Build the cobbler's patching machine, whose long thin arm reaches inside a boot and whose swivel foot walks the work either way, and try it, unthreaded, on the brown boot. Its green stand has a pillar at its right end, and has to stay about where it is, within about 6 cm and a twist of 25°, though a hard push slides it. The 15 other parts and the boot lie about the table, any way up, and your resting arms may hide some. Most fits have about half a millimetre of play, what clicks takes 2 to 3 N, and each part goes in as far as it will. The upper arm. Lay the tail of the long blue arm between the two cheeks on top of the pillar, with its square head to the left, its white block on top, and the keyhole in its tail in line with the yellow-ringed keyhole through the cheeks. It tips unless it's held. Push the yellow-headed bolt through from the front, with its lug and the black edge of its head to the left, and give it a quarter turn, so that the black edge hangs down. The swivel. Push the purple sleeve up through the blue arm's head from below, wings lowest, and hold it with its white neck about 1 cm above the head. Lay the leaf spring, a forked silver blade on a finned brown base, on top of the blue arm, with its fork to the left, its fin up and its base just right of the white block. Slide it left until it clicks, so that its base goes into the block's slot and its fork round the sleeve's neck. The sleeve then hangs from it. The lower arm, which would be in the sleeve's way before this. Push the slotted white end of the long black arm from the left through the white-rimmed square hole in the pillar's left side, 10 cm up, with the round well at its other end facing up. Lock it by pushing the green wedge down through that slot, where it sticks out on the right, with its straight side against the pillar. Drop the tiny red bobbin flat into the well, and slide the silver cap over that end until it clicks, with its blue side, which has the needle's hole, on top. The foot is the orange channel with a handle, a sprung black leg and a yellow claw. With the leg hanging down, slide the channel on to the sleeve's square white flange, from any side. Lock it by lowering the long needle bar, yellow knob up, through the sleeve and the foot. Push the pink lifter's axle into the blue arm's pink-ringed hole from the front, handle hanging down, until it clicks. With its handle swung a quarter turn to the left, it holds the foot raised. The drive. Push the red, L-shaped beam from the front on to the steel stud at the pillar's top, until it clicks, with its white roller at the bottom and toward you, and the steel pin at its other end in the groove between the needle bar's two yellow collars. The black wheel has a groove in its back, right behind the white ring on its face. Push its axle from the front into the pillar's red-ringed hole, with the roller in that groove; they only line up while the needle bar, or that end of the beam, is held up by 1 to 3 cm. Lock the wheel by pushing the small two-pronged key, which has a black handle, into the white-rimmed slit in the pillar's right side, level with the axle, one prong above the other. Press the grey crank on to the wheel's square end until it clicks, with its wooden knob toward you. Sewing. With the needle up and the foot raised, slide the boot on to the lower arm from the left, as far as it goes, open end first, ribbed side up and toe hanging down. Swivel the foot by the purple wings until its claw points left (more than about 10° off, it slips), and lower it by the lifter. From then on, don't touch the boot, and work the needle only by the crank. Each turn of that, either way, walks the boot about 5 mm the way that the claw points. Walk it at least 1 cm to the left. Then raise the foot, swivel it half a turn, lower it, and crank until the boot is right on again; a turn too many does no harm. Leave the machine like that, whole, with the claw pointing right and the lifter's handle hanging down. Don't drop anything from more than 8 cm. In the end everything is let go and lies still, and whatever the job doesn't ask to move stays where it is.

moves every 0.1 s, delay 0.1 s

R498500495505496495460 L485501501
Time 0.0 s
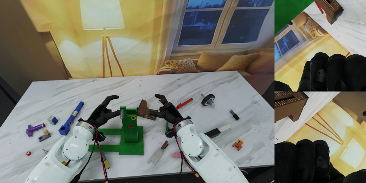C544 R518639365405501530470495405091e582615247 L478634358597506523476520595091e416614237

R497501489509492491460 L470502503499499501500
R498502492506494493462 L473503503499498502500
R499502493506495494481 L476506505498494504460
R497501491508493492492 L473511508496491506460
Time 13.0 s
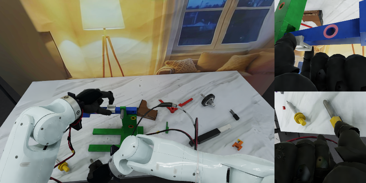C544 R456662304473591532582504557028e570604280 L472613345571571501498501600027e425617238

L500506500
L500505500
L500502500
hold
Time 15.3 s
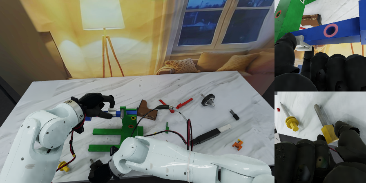C544 R454672307472591532581505558023e564605280 L472618345569572501498501600026e425618236

R500504498500500500489
R500503498500500500495
R499501498500500501488
R500501499499500500490
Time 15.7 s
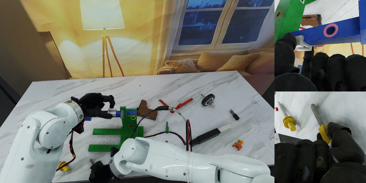C544 R454673307471590532581505558013e564605280 L472618345569572501498501600026e425618236

R500501499499500500490
R500501500500500500490
hold
R500485500
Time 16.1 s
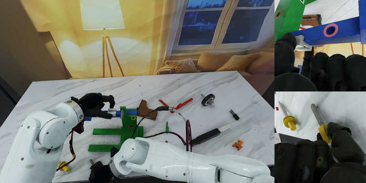C544 R454673307471590532581506558013e565605280 L472618345569572501498501600026e425618236

R501470500
R504459503499502508490
R510461506498505515490
R517472506496507517490
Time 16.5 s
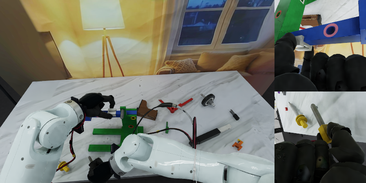C544 R455662307467589531582511556013e570604280 L472618345569572501498501600026e425618236

R517479504496507518490
R517482504496507519490
R518483504496507519490
R518483505496507518490
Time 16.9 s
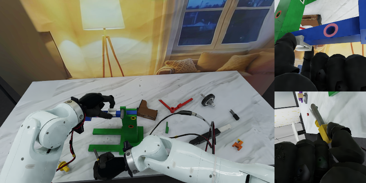C544 R461653309447580529581536547013e580606273 L472618345569572501498501600026e425618236

R518483505495507518490
R518482505495507518490
R518484505496507518490
R518484505496507518490
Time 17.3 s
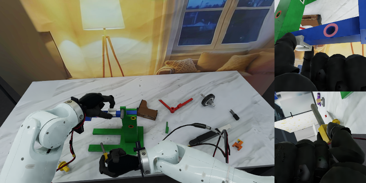C544 R468646311431566529572559536013e586607266 L472618345569572501498501600026e425618236

R518484505496507518490
R518484505496507518490
R518484505496507518490
R518484505495508518490
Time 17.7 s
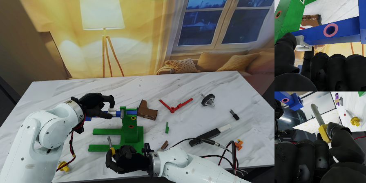C544 R476638313418546533554580524013e588609259 L472618345569572501498501600026e425618236

R517483505495508518490
R516483504496507518490
R516483505496507518490
R516483505496507518490
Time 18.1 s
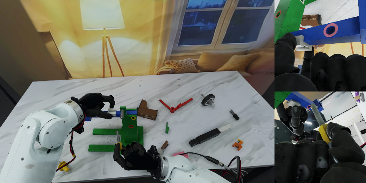C544 R483631316412527539534593512013e586612253 L472618345569572501498501600026e425618236

R516483505496507518490
R516483505496507518490
R516482505496508518490
R515483504497507518490
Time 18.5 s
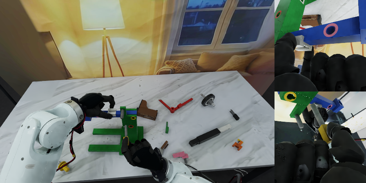C544 R489624318412507546510599503013e583615248 L472618345569572501498501600026e425618236

R514484504497507517490
R508491503498505510490
R503496501499502503490
R501498501
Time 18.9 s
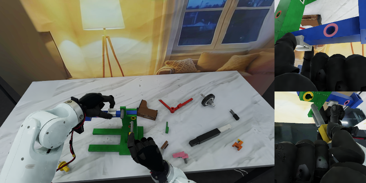C544 R492621318414497551495600499013e579616244 L472618345569572501498501600026e425618236

R502497501
R501498501
R501498501
hold
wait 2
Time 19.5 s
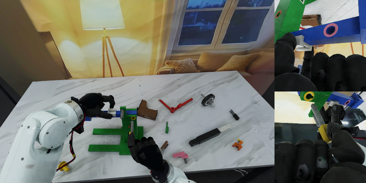C544 R493620319414496551495600499013e579617244 L472618345569572501498501600026e425618236

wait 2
R502501505499500504490
R503501508497500506490
R500502508497500505490
R500500507499500503490
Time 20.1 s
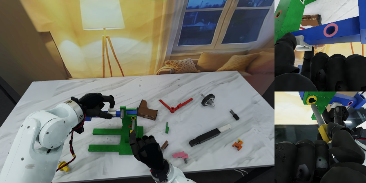C544 R494620321415493552490599497013e577617245 L472618345569572501498501600026e425618236

R499500508
R500500507
R499500506
R499500506
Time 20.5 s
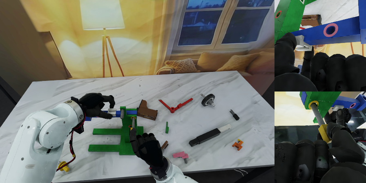C544 R494621323415492552488599496013e575617246 L472618345569572501498501600026e425618236

R500499504
R500499502
hold
hold
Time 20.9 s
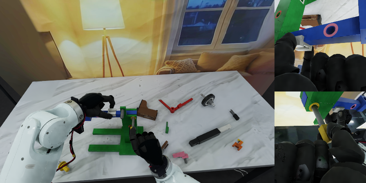C544 R493621324415492552488599496013e575617247 L472618345569572501498501600026e425618236

R500500507
R500500512
R500500510
R500500508
R500500509
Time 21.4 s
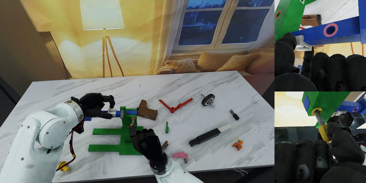C544 R493621328415492552488599496013e574617250 L472618345569572501498501600026e425618236

R500500509
R500500509
R500500508
R501500508
